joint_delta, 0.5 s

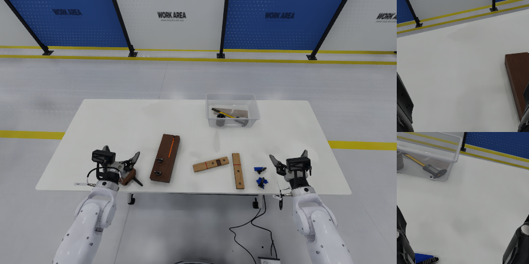R joints -97 -66 92 -105 -77 -1 -1, 493 -329 198, 100 9 -4, 10 -97 20, 119. L joints 97 -65 -91 -104 75 1 0, 495 330 199, 100 -8 -5, -9 -98 -15, 119. Camera 174 14 808, 56 2 -83, 3 -100 -1

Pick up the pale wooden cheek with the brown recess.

R492516498460526488635500 L477532543482514461415433
